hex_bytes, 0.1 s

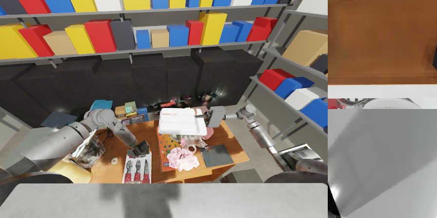R 209 590 467, -100 0 -8, 0 100 -7, 37. L -216 979 426, -2 88 47, 100 0 6, 96. Base. Camera 1006, -1 72 69, 100 2 0

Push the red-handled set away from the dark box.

800800800800800800C9E7B97F87D97F980580D00C800800800
